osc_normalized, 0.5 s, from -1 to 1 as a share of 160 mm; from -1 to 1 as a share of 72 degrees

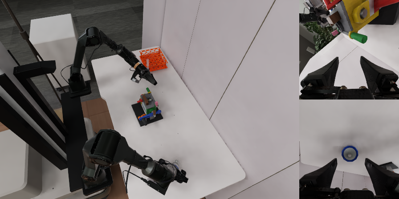R 334 -404 77, 36 30 -88, -64 77 0, 80. L 432 79 167, 39 -86 -32, 41 48 -78, 60. Camera 134 -627 959, 22 58 -78, 93 -36 0

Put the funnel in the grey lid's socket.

[0.022, 0.016, -0.044, -0.001, -0.001, 0.002, -0.61, 0.000, 0.000, 0.000, 0.000, 0.000, 0.000, -0.22]
